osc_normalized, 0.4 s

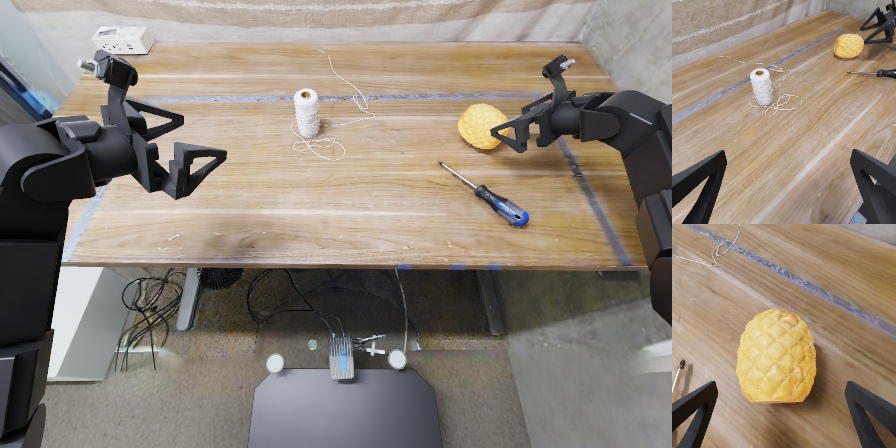R 711 -335 89, 64 47 -61, 61 -79 3, 99. L 530 222 217, 67 -60 -44, -67 -74 -1, 99. Base. Camera 218 25 517, 50 0 -87, 0 -100 0

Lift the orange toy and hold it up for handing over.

[0.163, 0.110, -0.226, 0.013, 0.022, 0.022, -0.98, 0.000, 0.000, 0.000, 0.000, 0.000, 0.000, -0.99, 0.000, 0.000, 0.000]
